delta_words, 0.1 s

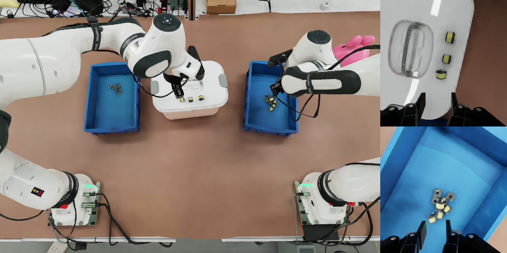R 396 913 502, 1 100 0, 91 -1 40, 33. L -59 792 441, 1 100 -1, 31 -1 -95, 43. Camera 1040, -1 94 35, 100 1 0

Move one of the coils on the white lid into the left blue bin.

R right 4 down 6 away 2 cw 3 close 1 L right 14 down 11 away 4 cw 3 open 1
